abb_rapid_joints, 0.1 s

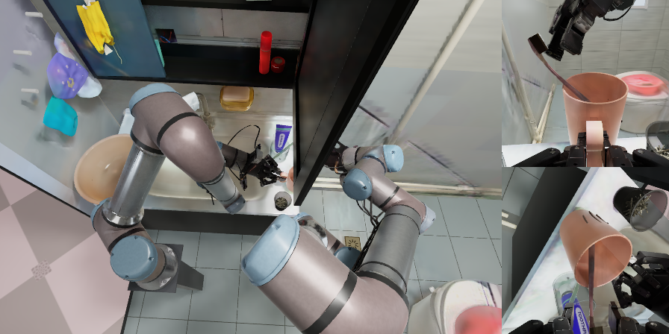R joints 49 -115 144 -108 -46 -72, 379 -213 163, 35 61 -71, -54 75 38, 40. L joints 43 -50 130 -224 -132 207, 347 -134 76, -8 -89 -45, -100 9 0, 18. Camera -97 -14 994, 46 0 -89, 5 -100 2
T_ROB_R: MoveAbsJ [49.5,-114.8,143.9,-108.0,-46.4,-72.0], vmax, fine, tool0;
T_ROB_R: g_MoveTo 40.3;
T_ROB_L: MoveAbsJ [42.8,-50.0,130.2,-223.6,-131.8,206.6], vmax, fine, tool0;
T_ROB_L: g_MoveTo 17.6;

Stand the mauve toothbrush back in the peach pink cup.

T_ROB_R: MoveAbsJ [54.2,-110.2,146.9,-120.5,-45.7,-65.0], vmax, fine, tool0;
T_ROB_R: g_MoveTo 40.0;
T_ROB_L: MoveAbsJ [42.7,-49.9,130.2,-223.6,-131.8,206.6], vmax, fine, tool0;
T_ROB_L: g_MoveTo 0.5;
